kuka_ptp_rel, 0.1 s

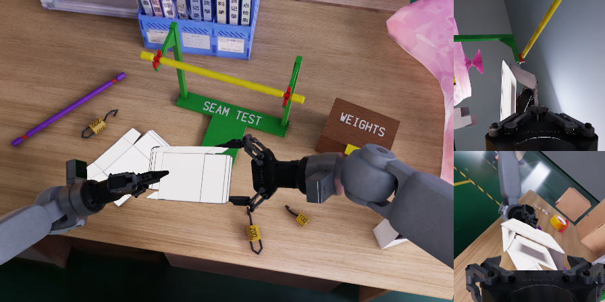R joints 29 47 -84 103 41 17 -25, 425 86 232, -1 91 -42, 77 27 58, 101. L joints 45 -25 37 -79 -117 28 83, 408 188 214, 30 -84 46, -26 39 88, 2. Camera 92 -6 1163, 38 8 -92, 21 -98 0

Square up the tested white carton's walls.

R: PTP_REL {A1 -0.35, A2 0.78, A3 0.02, A4 -0.19, A5 -0.14, A6 -0.36, A7 0.60}
R: GRIP(101.8)
L: GRIP(0.5)
